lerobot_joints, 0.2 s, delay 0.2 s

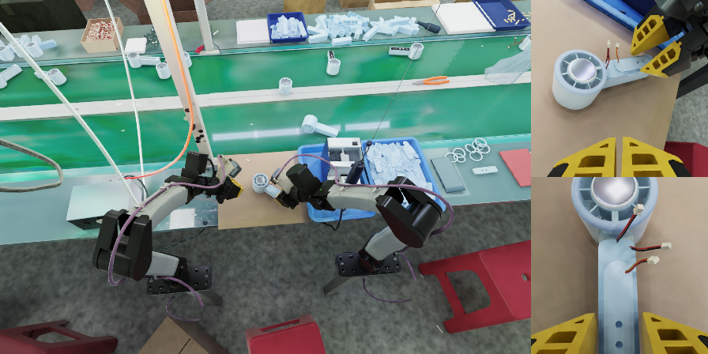R joints 44 88 38 0 -4 -5, 257 -49 56, 42 49 -77, 77 -64 1, 24. L joints -20 81 42 -16 45 20, 257 93 120, 14 -80 -58, -85 -40 35, 0. Camera -171 28 962, 48 -3 -88, -8 -100 -2
{"right_j1.pos": 43.8, "right_j2.pos": 87.6, "right_j3.pos": 37.7, "right_j4.pos": -0.1, "right_j5.pos": -3.8, "right_j6.pos": -5.1, "right_grip.pos": 26, "left_j1.pos": -19.8, "left_j2.pos": 81.1, "left_j3.pos": 42.0, "left_j4.pos": -16.3, "left_j5.pos": 45.1, "left_j6.pos": 20.2, "left_grip.pos": 0}

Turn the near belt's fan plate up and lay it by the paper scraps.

{"right_j1.pos": 46.5, "right_j2.pos": 66.9, "right_j3.pos": 38.6, "right_j4.pos": -22.6, "right_j5.pos": -3.7, "right_j6.pos": -3.8, "right_grip.pos": 34, "left_j1.pos": -19.8, "left_j2.pos": 81.1, "left_j3.pos": 42.0, "left_j4.pos": -16.3, "left_j5.pos": 45.1, "left_j6.pos": 20.2, "left_grip.pos": 0}
